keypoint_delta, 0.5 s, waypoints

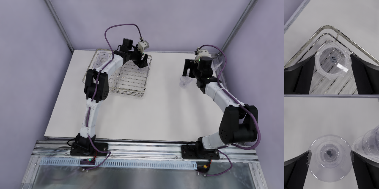R 300 710 586, 1 45 89, 100 1 -1, 83. L 16 781 718, 74 51 43, 51 -1 -86, 70. Camera 889, 0 87 50, 100 -1 0

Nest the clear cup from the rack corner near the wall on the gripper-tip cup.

R499536511517525487487522487 L499480499490500516510500481
